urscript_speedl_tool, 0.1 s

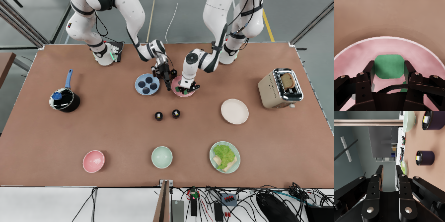R 3 778 444, 22 0 -98, 0 100 0, 27. L 137 922 492, 2 100 -5, -91 0 -42, 49. Camera 940, -1 94 33, 100 1 0

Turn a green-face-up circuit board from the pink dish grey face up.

speedl(in_tool([-0.003, -0.002, 0.000, 0.00, 0.00, 0.00]), a=5) # right
rq_move(179) # right
speedl(in_tool([0.038, 0.108, -0.104, 0.01, -0.04, 0.17]), a=5) # left
rq_move(144) # left
